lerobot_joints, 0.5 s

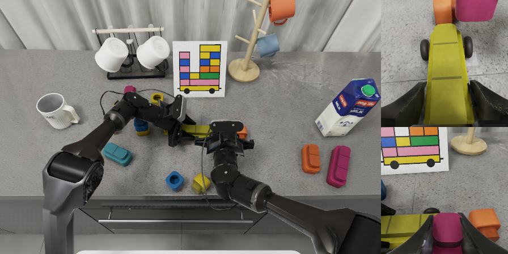R joints 47 94 -58 97 -48 -69, 381 -99 95, 90 -10 -43, -9 -100 3, 26. L joints -19 127 -101 -63 65 105, 421 -7 29, 0 -81 -58, -100 4 -6, 42. Camera -3 5 697, 55 -1 -84, 0 -100 1
{"right_j1.pos": 47.3, "right_j2.pos": 94.5, "right_j3.pos": -57.6, "right_j4.pos": 97.2, "right_j5.pos": -48.5, "right_j6.pos": -69.4, "right_grip.pos": 26, "left_j1.pos": -19.2, "left_j2.pos": 126.7, "left_j3.pos": -100.8, "left_j4.pos": -62.7, "left_j5.pos": 65.3, "left_j6.pos": 104.9, "left_grip.pos": 43}

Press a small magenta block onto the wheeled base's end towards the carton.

{"right_j1.pos": 47.3, "right_j2.pos": 93.7, "right_j3.pos": -58.2, "right_j4.pos": 95.1, "right_j5.pos": -45.3, "right_j6.pos": -69.0, "right_grip.pos": 0, "left_j1.pos": -19.2, "left_j2.pos": 126.7, "left_j3.pos": -100.8, "left_j4.pos": -62.7, "left_j5.pos": 65.3, "left_j6.pos": 104.8, "left_grip.pos": 0}
